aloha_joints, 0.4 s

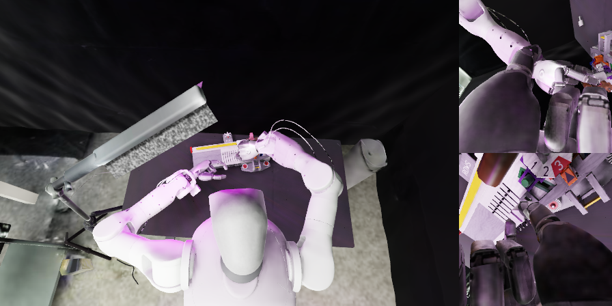R joints 103 -18 -43 61 -130 -42 29, 535 -25 110, 44 20 -87, 18 -97 -13, 18, tips -42 -82 196, -42 -109 197, -26 -79 97, -5 -80 91, 14 -85 82. L joints 47 -62 22 108 -47 -1 2, 391 63 200, -20 -96 -20, 91 -10 -41, 36, tips -45 79 194, -44 126 194, -22 83 95, -3 85 90, 15 90 78. Camera 7 29 1301, 40 1 -91, 1 -100 -1
[0.823, -1.089, 0.389, 1.878, -0.813, -0.015, 0.035, 0.38, -0.045, 0.079, 0.194, -0.044, 0.126, 0.194, -0.022, 0.083, 0.095, -0.003, 0.085, 0.090, 0.015, 0.090, 0.078, 1.801, -0.317, -0.743, 1.071, -2.262, -0.740, 0.504, 0.18, -0.042, -0.082, 0.196, -0.042, -0.109, 0.197, -0.026, -0.079, 0.097, -0.005, -0.080, 0.091, 0.014, -0.085, 0.082]

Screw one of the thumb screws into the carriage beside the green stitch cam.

[0.823, -1.089, 0.389, 1.878, -0.813, -0.015, 0.035, 0.40, -0.045, 0.079, 0.194, -0.044, 0.126, 0.194, -0.022, 0.083, 0.095, -0.003, 0.085, 0.090, 0.015, 0.090, 0.078, 1.794, -0.309, -0.748, 1.051, -2.246, -0.754, 0.525, 0.00, -0.042, -0.082, 0.196, -0.042, -0.109, 0.197, -0.026, -0.079, 0.097, -0.005, -0.080, 0.091, 0.014, -0.085, 0.082]
